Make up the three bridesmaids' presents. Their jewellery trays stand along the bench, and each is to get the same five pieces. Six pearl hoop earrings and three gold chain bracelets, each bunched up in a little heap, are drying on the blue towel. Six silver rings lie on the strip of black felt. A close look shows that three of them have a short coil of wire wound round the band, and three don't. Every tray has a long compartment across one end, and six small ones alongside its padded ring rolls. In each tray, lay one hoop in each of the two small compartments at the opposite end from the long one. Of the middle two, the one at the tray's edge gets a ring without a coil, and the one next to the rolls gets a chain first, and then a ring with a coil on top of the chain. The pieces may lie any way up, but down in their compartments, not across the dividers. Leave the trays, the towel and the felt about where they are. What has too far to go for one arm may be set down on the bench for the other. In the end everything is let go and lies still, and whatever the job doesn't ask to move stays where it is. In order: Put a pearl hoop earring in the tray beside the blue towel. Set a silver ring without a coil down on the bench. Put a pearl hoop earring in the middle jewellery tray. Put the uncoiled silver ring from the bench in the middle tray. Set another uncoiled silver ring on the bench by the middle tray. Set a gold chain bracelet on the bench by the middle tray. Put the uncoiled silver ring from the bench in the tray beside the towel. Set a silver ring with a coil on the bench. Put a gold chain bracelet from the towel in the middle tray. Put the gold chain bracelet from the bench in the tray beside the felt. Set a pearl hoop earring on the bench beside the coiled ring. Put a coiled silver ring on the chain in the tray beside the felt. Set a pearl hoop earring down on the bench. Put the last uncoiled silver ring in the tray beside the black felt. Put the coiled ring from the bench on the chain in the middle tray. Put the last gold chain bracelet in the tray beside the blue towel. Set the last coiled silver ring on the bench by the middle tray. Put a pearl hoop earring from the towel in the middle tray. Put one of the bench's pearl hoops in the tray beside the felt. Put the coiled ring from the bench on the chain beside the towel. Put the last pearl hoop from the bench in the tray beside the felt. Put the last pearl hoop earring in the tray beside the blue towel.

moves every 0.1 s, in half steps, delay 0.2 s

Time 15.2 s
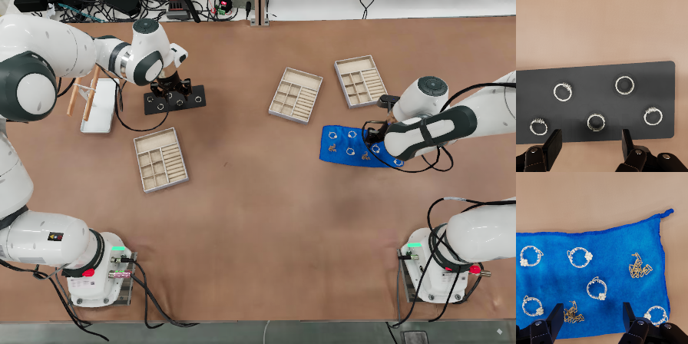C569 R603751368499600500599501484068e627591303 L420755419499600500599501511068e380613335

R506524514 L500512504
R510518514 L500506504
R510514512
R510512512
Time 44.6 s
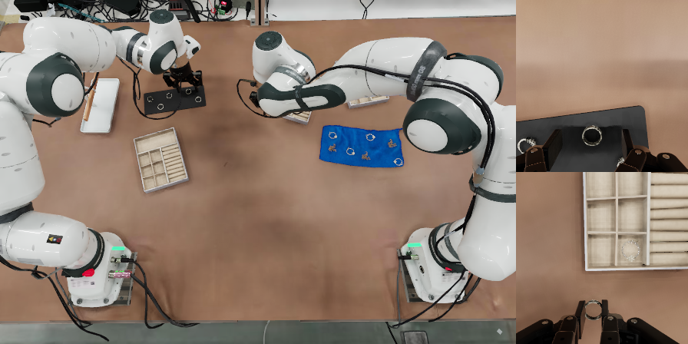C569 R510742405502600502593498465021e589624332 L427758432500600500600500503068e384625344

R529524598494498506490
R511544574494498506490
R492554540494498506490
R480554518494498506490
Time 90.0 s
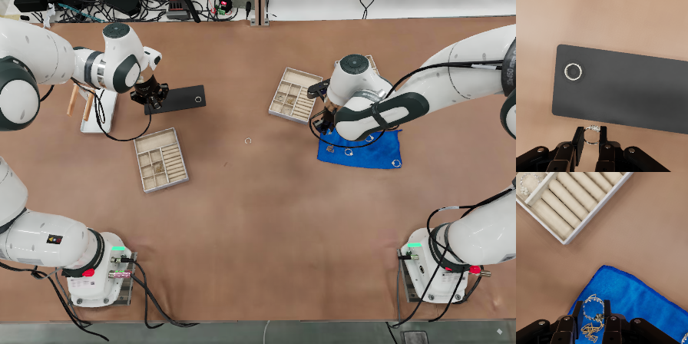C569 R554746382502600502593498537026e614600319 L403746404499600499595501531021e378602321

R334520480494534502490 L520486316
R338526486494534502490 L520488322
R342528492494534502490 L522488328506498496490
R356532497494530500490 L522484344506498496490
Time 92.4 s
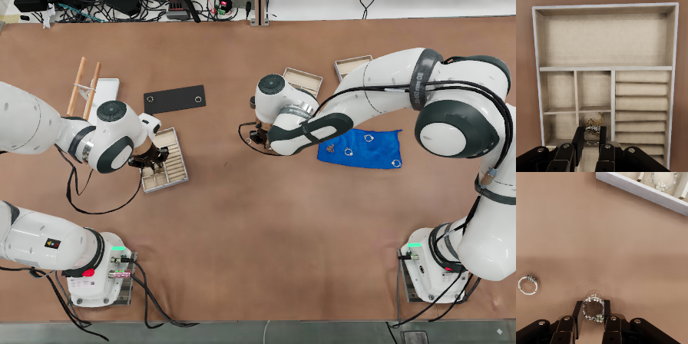C569 R506757374500600499600500503026e589619327 L408752350499600500595501532021e378590294

R504492500
R506494498
R506494496 L498498498
R506494496 L498498498
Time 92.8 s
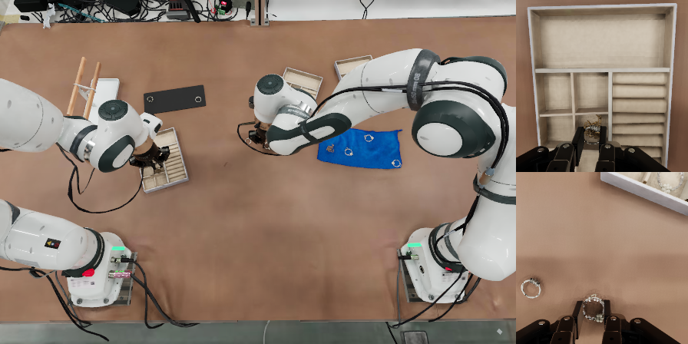C569 R505757374500600500600500503026e588620327 L409752351499600500595501532021e378591296

R506494496 L498498498
R506494496 L498498498
R506494496 L498498498
R508496496 L498498498
R508496496 L498498498
R508498496 L498498498
R506498496 L498498498
R504500498 L498498498
L498498498
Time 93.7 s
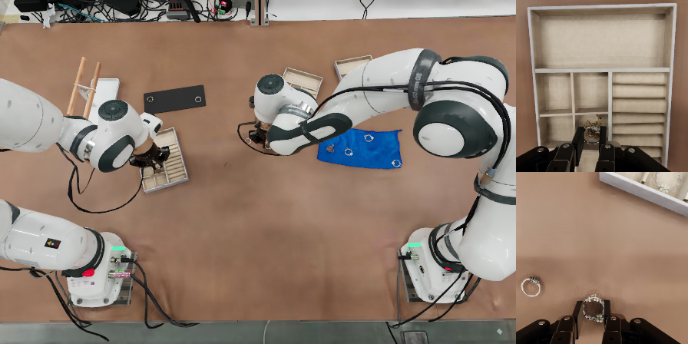C569 R506757374500600500600500503026e589619327 L409752351499600500595501532021e378591296

L498498498
L498498498
L498498498
R500500500500500500540 L498496498502500500540
R500500500500500500540 L498496498502500500540
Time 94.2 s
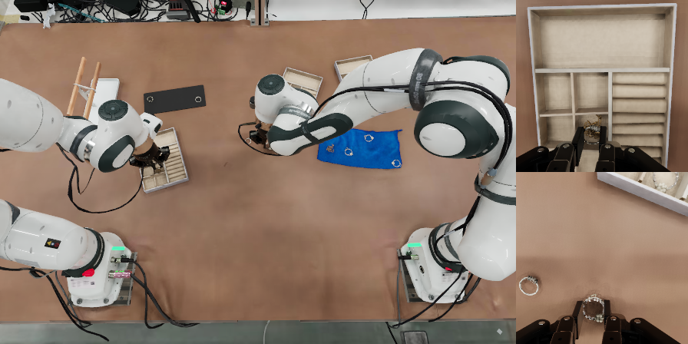C569 R506757374500600500600500503026e589619326 L409752351499600500595501532021e378591296

R500500500500500500540 L498496498502500500540
R500500500500500500534 L498496498502500500535
R500480500500500500522 L498476500500502500522
R500460500500500500510 L498458500500500500509
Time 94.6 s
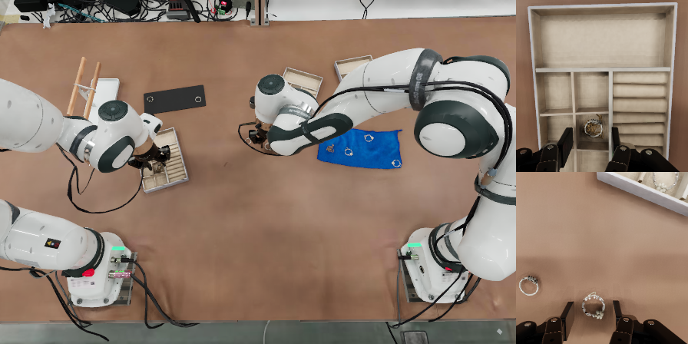C569 R506757374500600500600500503058e589618326 L409752350499600500595501532059e378590294

R516446498500498500500 L496444514
R530438494500496500500 L492436528
R570454487498492500500 L485452566
R602472481496488500500 L479468600
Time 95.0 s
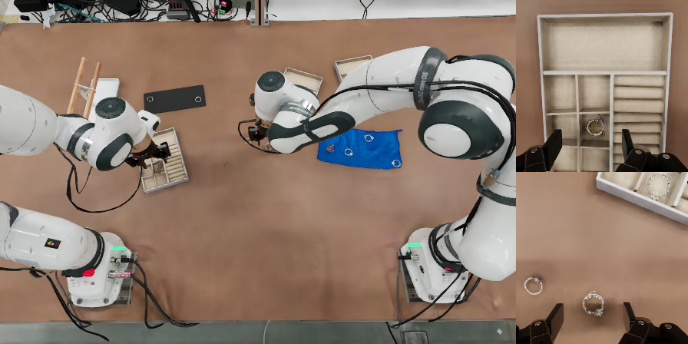C569 R507751375501600501600499503068e591615325 L407747352498600501595501532068e377589290

R634488475496482502500 L473488636496502496500
R650494474496480504500 L466504660492502498500
R656496470496480506500 L466520674490504498500
R658492468496480508500 L466532680490504500500
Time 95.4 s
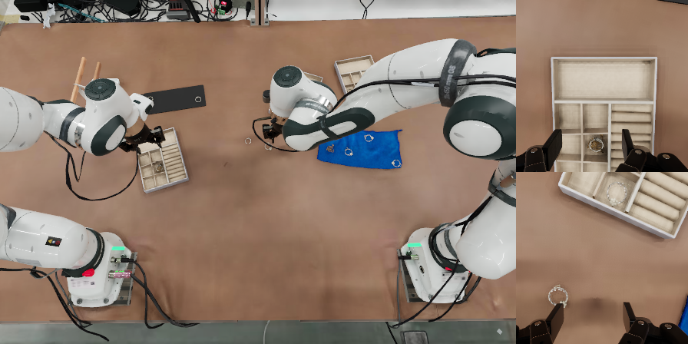C569 R525748375504600501600496509068e599608321 L403739367499600505594499533068e375589290

R654488468498482508500 L468540684488504500500
R652486468498482508500 L466542684488504500500
R646484469500482508500 L466550682490506500500
R640484473500482508500 L466558678490506500500
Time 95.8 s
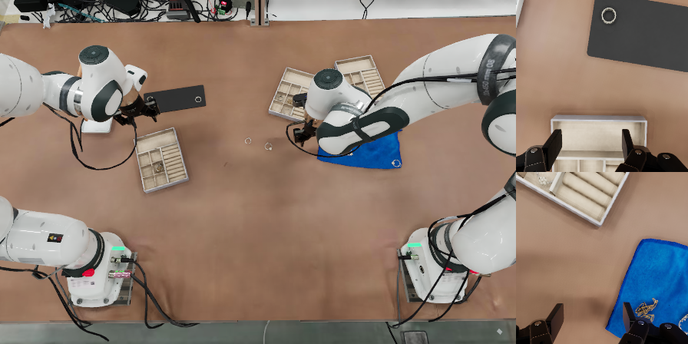C569 R551749372504600500598496518068e610600316 L397738391500600504594499534068e375593304

R622488479500484508500 L468572660490506500500
R606492483502486508500 L473580644490506502500
R572506489502488508500 L479586610492506502500
R546520494504490506500 L485588584492506502500
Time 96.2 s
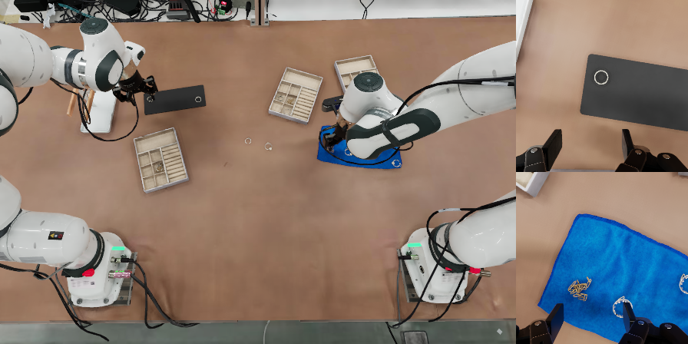C569 R573749368503600498597497526068e618595310 L392742414500600504594499533068e374601320

R518528500502494506500 L491582552492506500500
R502532506502496506500 L496576532492506500500
R492532514502496506500 L496566520494504502500
R488534516502494504500 L496558516496504502500
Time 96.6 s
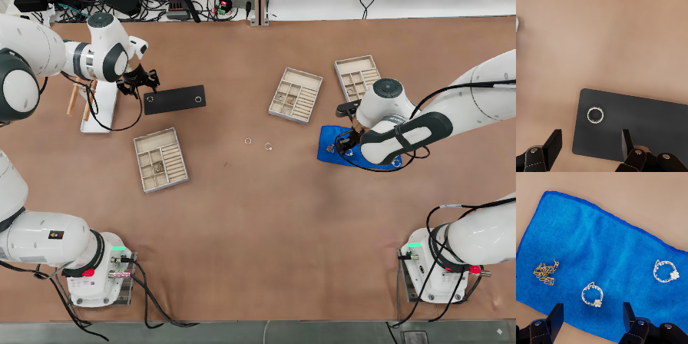C569 R580752365503600498596498528068e620594309 L391750422500600502594499533068e374608330

R488532518502496504500 L496552516496504502500
R486528518502496504500 L496548516
R482520518 L496542516
R480514520 L496540516
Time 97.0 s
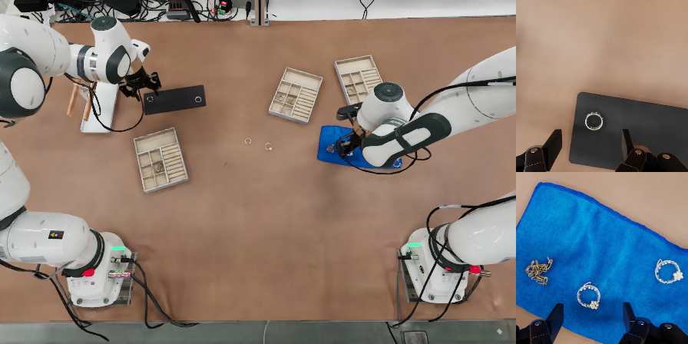C569 R581755365502600498596498529068e620595312 L391753422500600501594499533068e374610333

R480508520 L496538516
R480508522 L496538514
R482506522 L496538514
R482506522 L496536512
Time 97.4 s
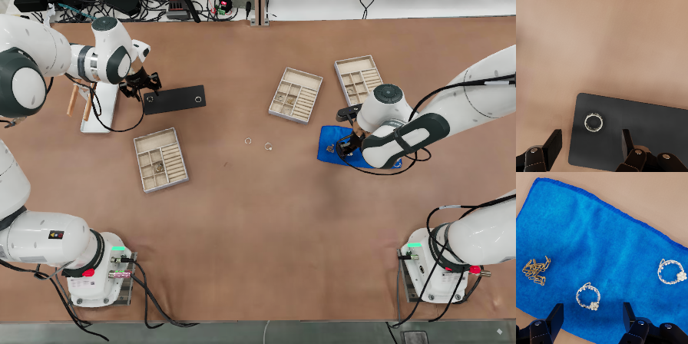C569 R581756365502600498595499530068e620595313 L391754423500600501594499533068e374611334

R484508518 L500530508
R488508512 L502520504
R494508506 L504508500
R498504502 L502496498
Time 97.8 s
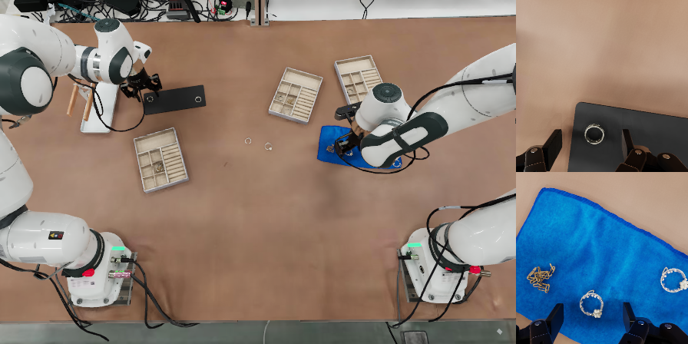C569 R579757367501600499595500530068e619596314 L390758424499600500595501532068e375614336

L500490496
R502496500 L498490496
R502494500 L498490494
R502494500 L498492492
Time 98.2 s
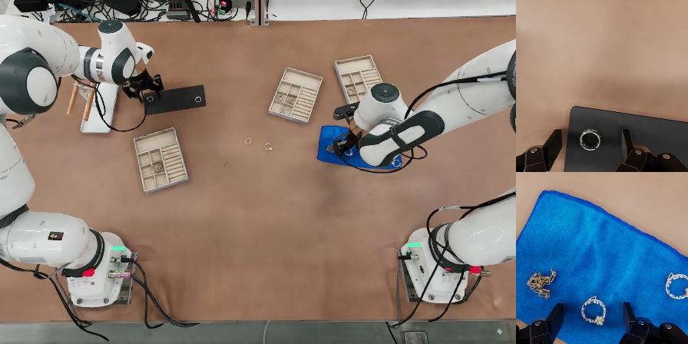C569 R578758368500600499595500530068e619597316 L391759425499600500595501531068e375615337

R502494498 L500492492
R502496498 L500492492
R502496498 L500494490
R502496498 L500496490
R502496498 L500498488
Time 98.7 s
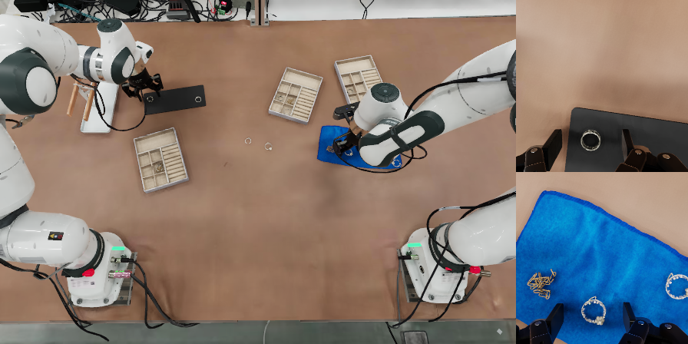C569 R578758368500600499595500530068e619597316 L391758426499600501595501531068e375615337

R502496498 L500500490
R502496498 L500500492
R502496498
R502496498
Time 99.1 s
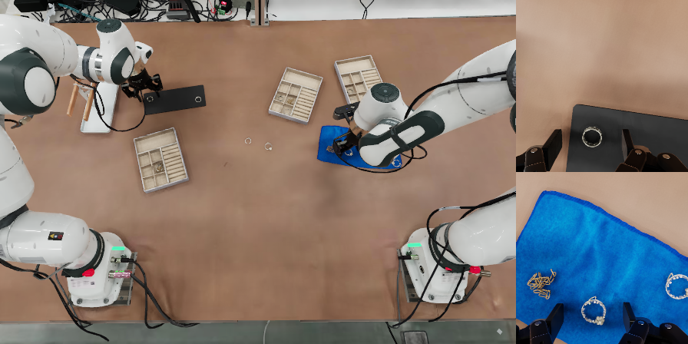C569 R578758368500600499595500530068e619597316 L390758424499600500595501531068e375614337

R502496498
R502498496
R504498496
R504500496
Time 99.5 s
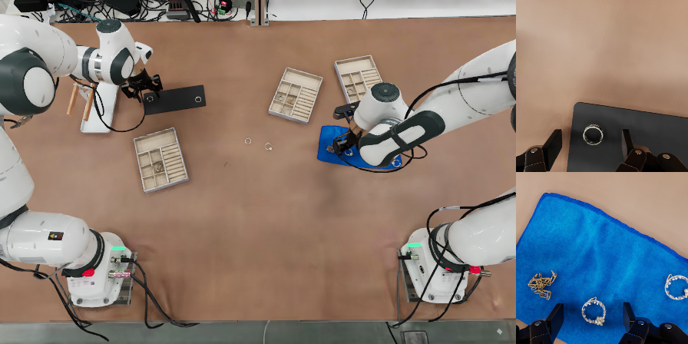C569 R578757368500600500595500530068e619597315 L390758424499600500595501531068e375614336

R502500496
hold
hold
R500500500500500500460 L500500502500500498460
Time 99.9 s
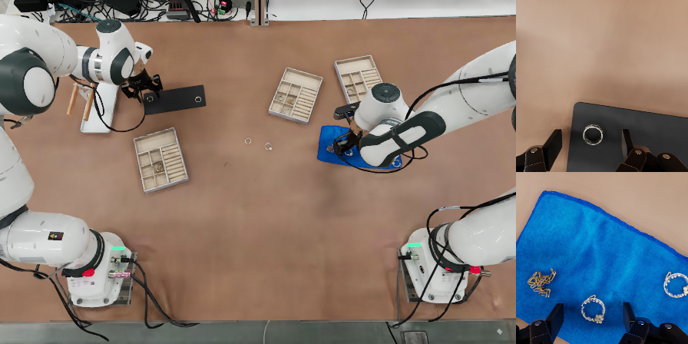C569 R579757367500600499595500530068e619597315 L390758424499600500595501532068e375614336

R500500500500500500460 L500502502500502500460
R500500500500500500460 L500502502500502500460
R500500500500500500460 L502502502500500500460
R500500500500500500463 L502502502500500500468
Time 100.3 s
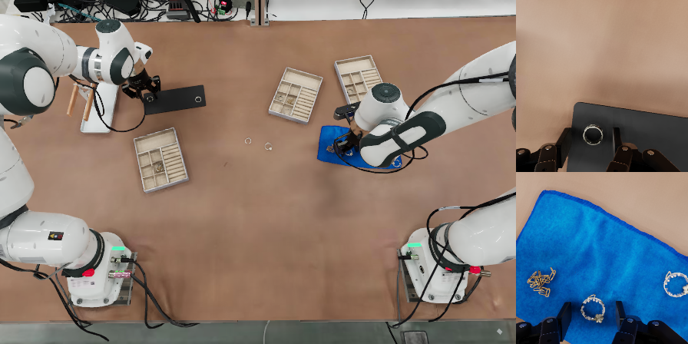C569 R579757367501600499595500530038e619596315 L390758424499600500595500532032e375614336

R500502498500500500472 L502502502500500500476
R500502500500500500474 L502502502500500500479
R500502500500500500474 L502502502500500500479
R500482500500500500474 L502480502500500500479
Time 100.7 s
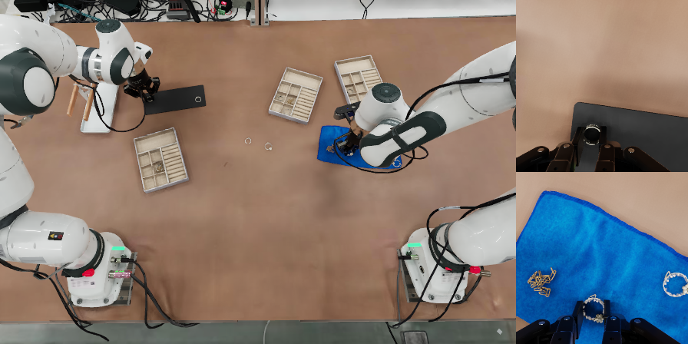C569 R579757367500600500595500530026e619596314 L390758424500600500595500531021e375613336

R500462500 L502460502
R486442498 L502440490
R474426494500504500490 L502424480
R440440489498506502490 L503424448
R410458485498508502490 L505430418
R372480479498512502490 L507452384
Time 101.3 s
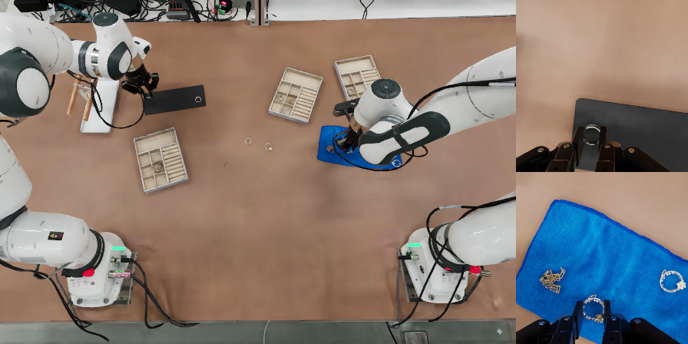C569 R576749367501600501596499529026e619594309 L391750424499600500595501531021e375609331

R342496476496514502490 L509470362
R322504478494514502490 L511484352
R314514482494512502490 L514490350
R310522488492512500490 L516492348504496498490
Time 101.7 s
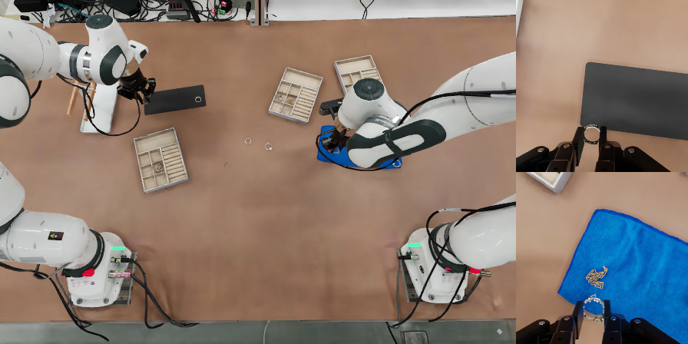C569 R558744363501600503597499523026e616594306 L392744407499600498596501529021e375601321

R310526490492514500490 L516490350506494498490
R308528492492514500490 L517488352506494500490
R308528492494514500490 L517486352506494500490
R312528492494514498490 L519484356506496500490
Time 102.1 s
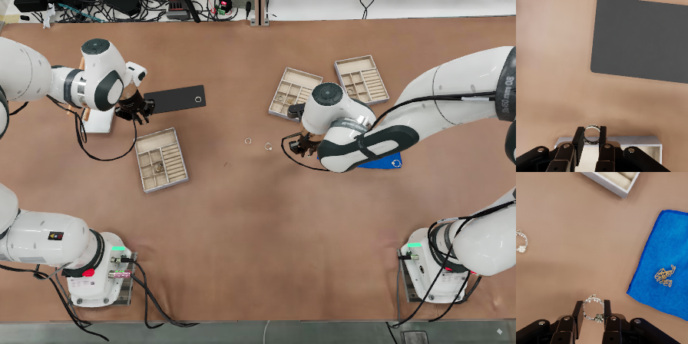C569 R531743359500600502599500516026e606599311 L394745386500600498596501529021e374595309

R316528494494514498490 L519484358506496500490
R326530496496512498490 L517484368508496500490
R334532498496512498490 L517484378508496498490
R356536501496510498490 L515484396508494498490
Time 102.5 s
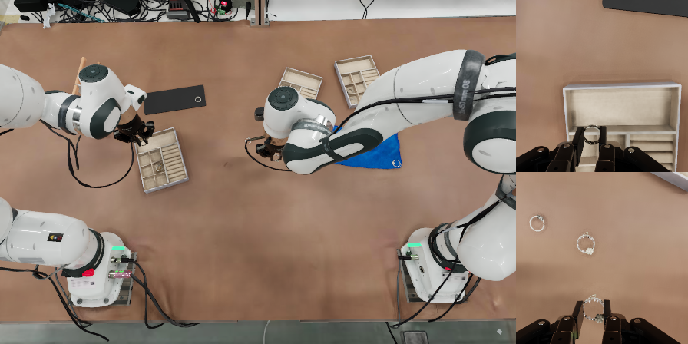C569 R505743355499600501600500509026e595607315 L396746365499600497596502529021e375590295

R374538501496510498490 L513482410508496498490
R406550505496508498490 L513496436508496498490
R430562507496506496490 L512512456508496498490
R456568508 L512524478508496498490
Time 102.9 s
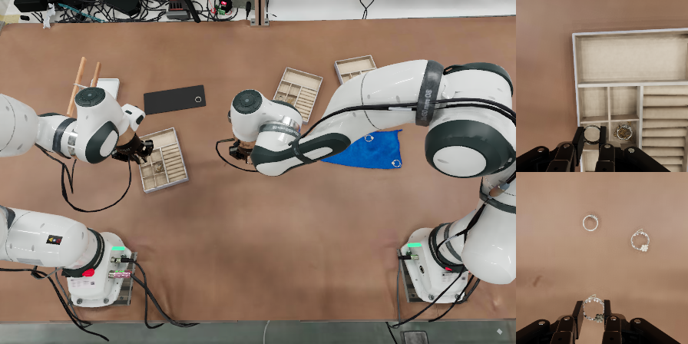C569 R487744353499600501600501504026e585615317 L397745350499600497596502529021e374588285

R474568508 L512530490506496498490
R484562506 L514532498504496498490
R488554506 L514532502
R486544506 L512530504
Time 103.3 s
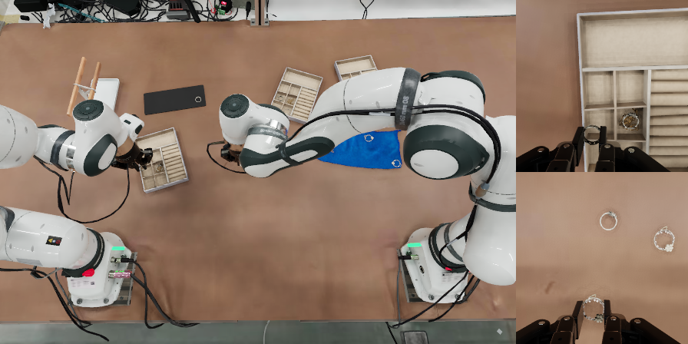C569 R483751354500600500600500503026e580621319 L397748347500600499595501530021e375588283

R484538504 L512526506
R484534504 L510518508
R484530502 L510512510
R486530502 L508508512
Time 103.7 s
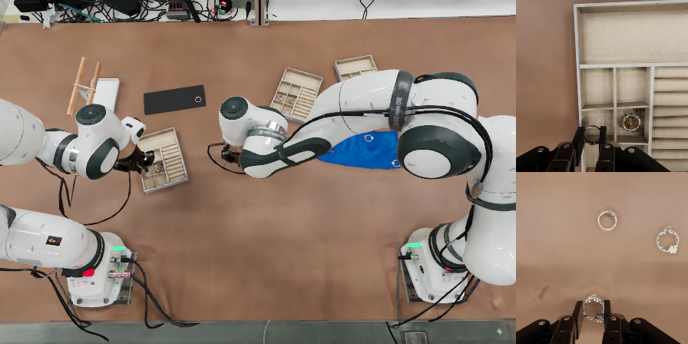C569 R484753354501600500600499503026e579623320 L397751346500600499595500530021e375589287

R486528502 L508506514
R486528504 L508506514
R486528504 L508506514
R486526502 L508506510
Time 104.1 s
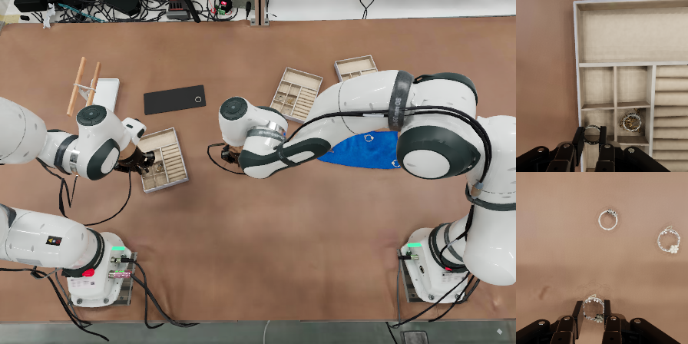C569 R483753354501600500600499503026e578624320 L398751346500600499595500531021e376589289

R488520502 L506504508
R492510502 L504504506
R496502502 L502502506
R500494500 L502500504
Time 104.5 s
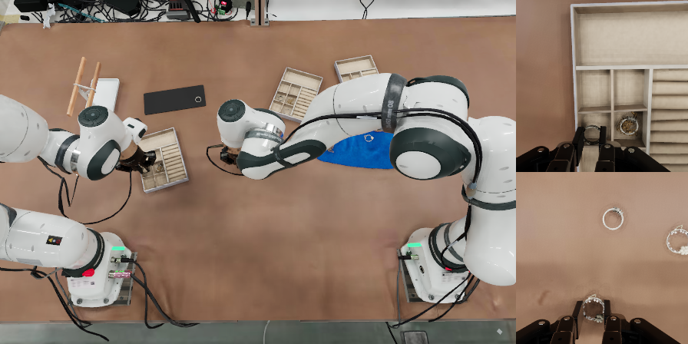C569 R482757354501600499600499503026e577626320 L398752347500600500595500531021e376589290

R502492500
R504494498
R506494498
R506496496
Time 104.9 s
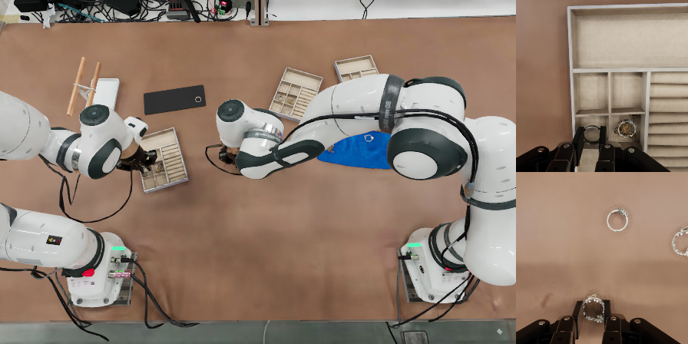C569 R481757355501600499600499502026e576627321 L399752347500600500595500531021e376589291

R506496496
R506496496
R506496496
R506496498
R506496496
R506496496
R506498498
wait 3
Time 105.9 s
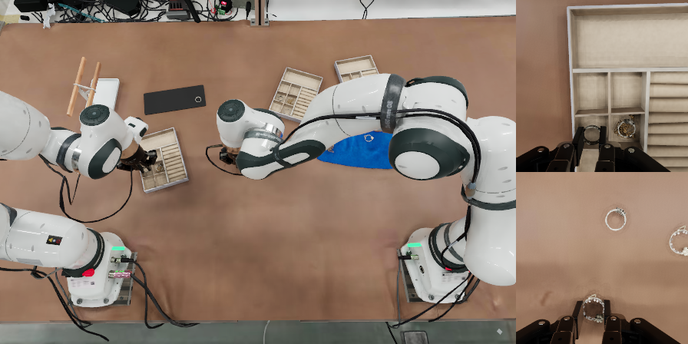C569 R482756354501600500600499503026e577626320 L399752347500600500595500531021e376589291

hold
hold
R498500502500500502540
R498500500500500502540
R498500500500500502540
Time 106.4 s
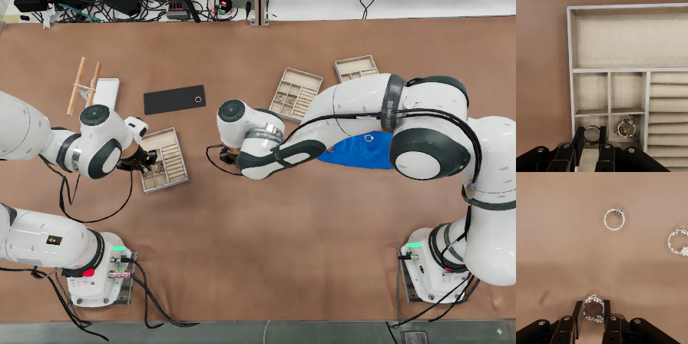C569 R482756354501600500600499503026e577626320 L399752347500600500595500531021e376589291

R500500500500500500534
R500480500500500500522
R500460500500500500510
R508444530500506500500
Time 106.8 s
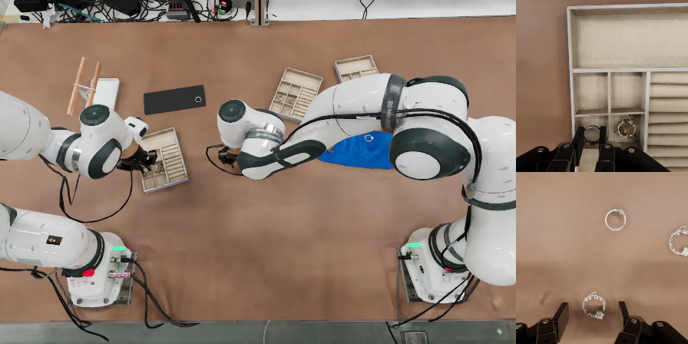C569 R482756355501600500600499503068e577625320 L399752347500600500595500531021e376589291

R517436558498514498500 L498498498
R531462596496524498500
R535490622496530498500 L498498498
R529522618496528498500 L498498496
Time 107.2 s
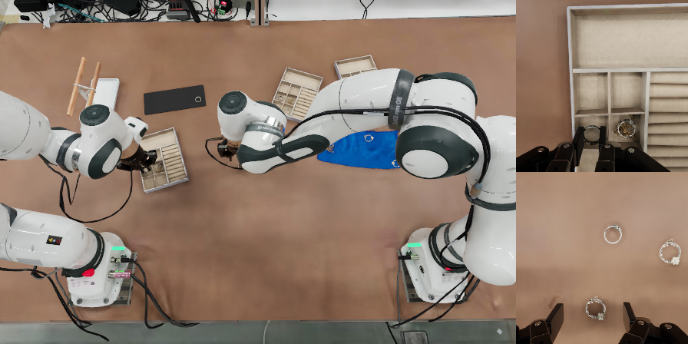C569 R483748362500600502600500499068e579623321 L399752348500600500595500531021e376589291

R517544600494526498500 L498498496
R497556556494516498500
R484560522492510500500
R476552500494506500500
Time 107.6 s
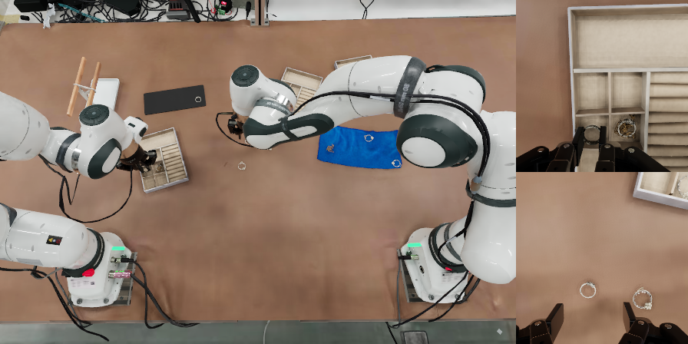C569 R490750380500600503599500486068e582625325 L398752347500600500595500531021e376589291

R474542494494504500500
R474532496
R474526498
R474520498
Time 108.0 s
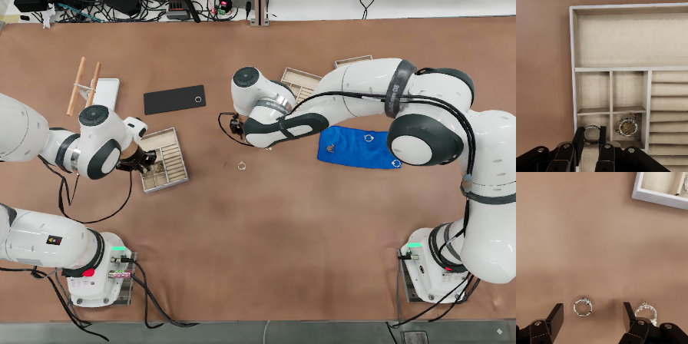C569 R491756380501600501599499485068e580629327 L398752347500600500595500531021e376589290

R476516498
R476514498
R476514498
R476514498
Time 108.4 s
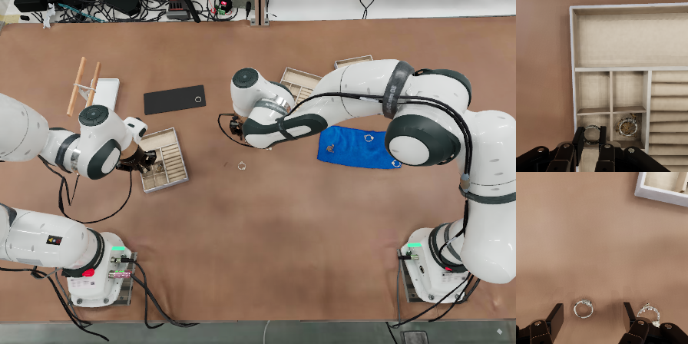C569 R490756380501600501599499485068e580630328 L398752347500600500595500531021e376589290

R480514498
R486510500
R494506502
hold
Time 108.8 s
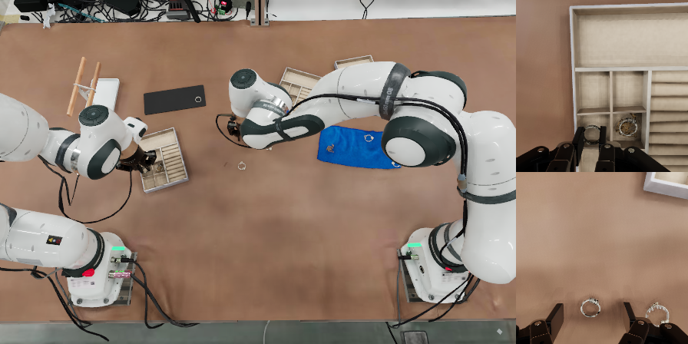C569 R487758379500600500599500485068e578632328 L398752347500600500595500531021e376589290

R506496502
R506494500
R506494498
R506496496
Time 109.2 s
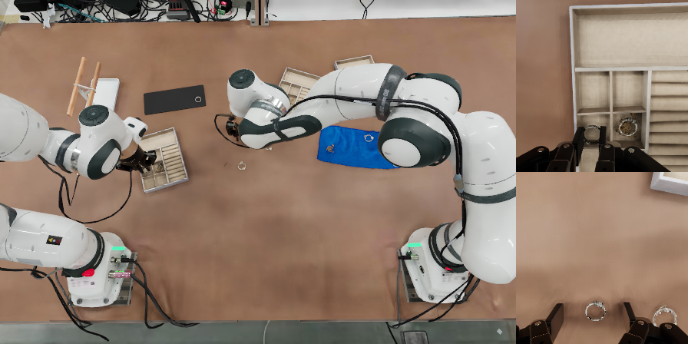C569 R487759380500600499599500484068e578634328 L398752347500600500595500531021e376589290

R506496496
R504496496
R504496498
R506496498
R506496498
R506496498
R504496498
R504498496
R504498496
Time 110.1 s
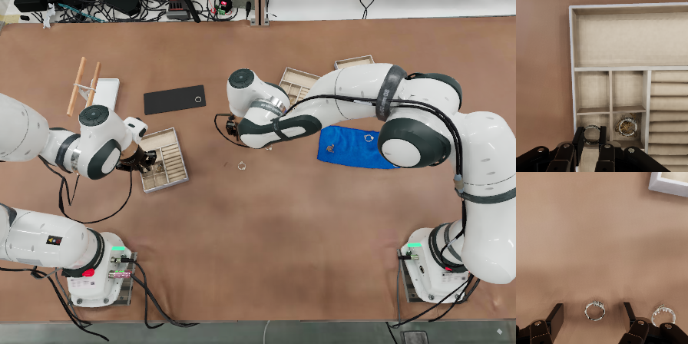C569 R487758380501600499599499484068e578633328 L398752347500600500595500531021e376589290

R504500498
hold
hold
hold
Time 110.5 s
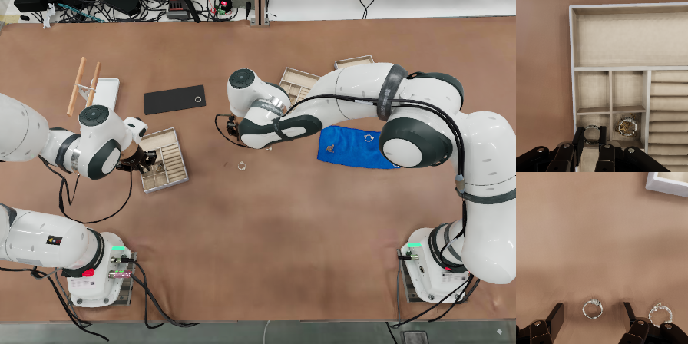C569 R488758380501600499599499484068e578633328 L398752347500600500595500531021e376589290

hold
hold
R496502500500500502460 L500500502500500500540
R496502500500500502460 L500500502500500500540
R496502502500500502460 L500500502500500500540
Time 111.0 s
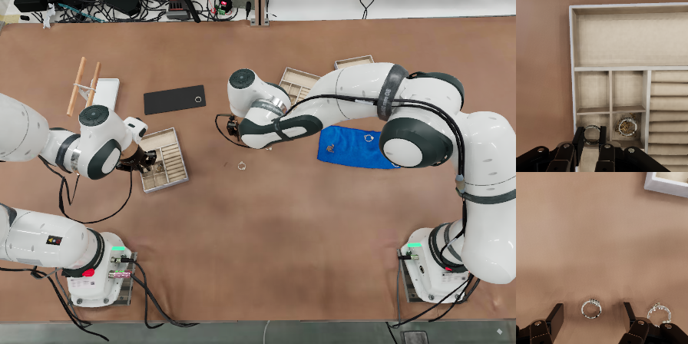C569 R488758380501600499599499484068e578632328 L398752347500600500595500531021e376589290

R496502502500500502460 L500500502500500500535
R496502502500500502463 L500480502500500500522
R498502502500500502472 L500462502500500500509
R500502500500500500479 L506444514
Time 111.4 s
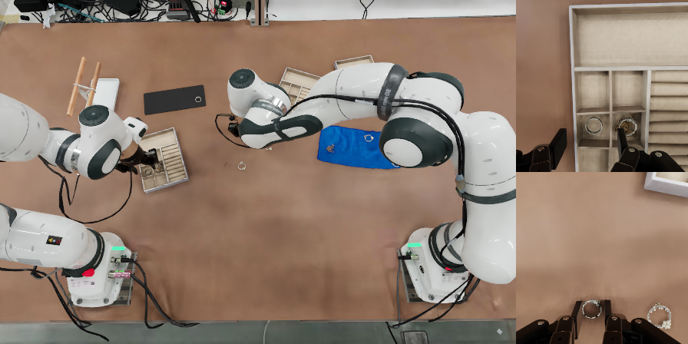C569 R488758380501600499599499484022e578632328 L399752347500600500595500532068e376589289

R500502500500500500479 L514432530
R500482500500500500479 L527444564504504500500
R500462500 L541464590502506500500
R512440512 L557486619500508500500
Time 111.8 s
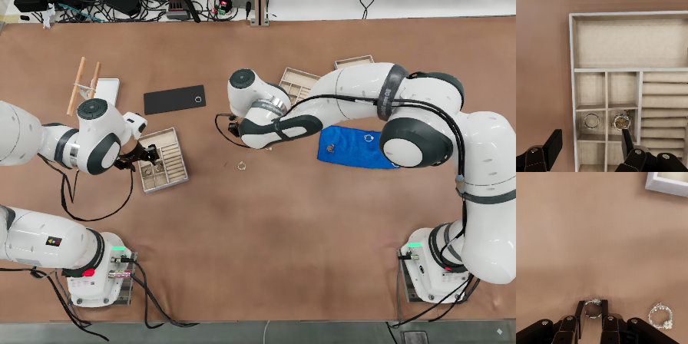C569 R488758380501600499599499484022e578632328 L400745350500600500595500531067e375588284

R526424522500502500490 L569504637498510502500
R558422545498506498490 L576520653496510504500
R583428565498508496490 L580532661494508504500
R605446583496508496490 L580538667492506504500
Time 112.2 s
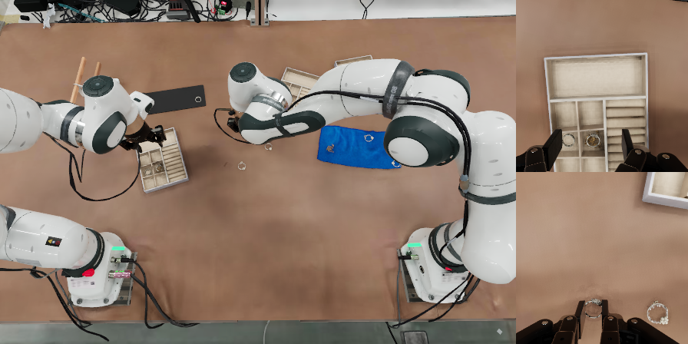C569 R488750383499600501598502481022e581628328 L409738367501600504596498527067e376590289

R615462593496510496490 L580538671492506504500
R617478595496510496490 L578536671494506504500
R613490593496510496490 L578534671496504504500
R607494589496508496490 L574544665496504504500
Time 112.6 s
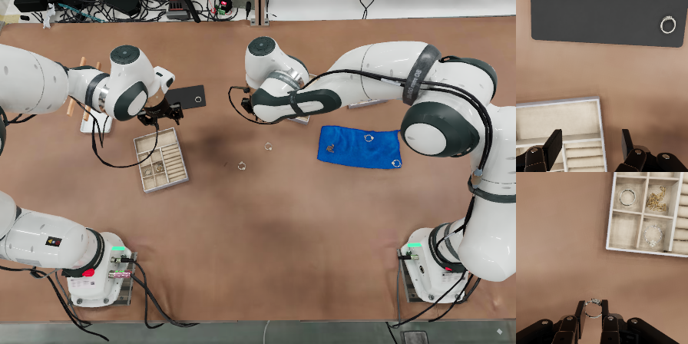C569 R504743399499600501596501474022e588623330 L421739389501600502598498522067e380595308

R601496585496508498490 L570554659496504504500
R589494577496508498490 L561568643498504504500
R581492571498506498490 L549578628498502506500
R557506555 L531582602498502506500
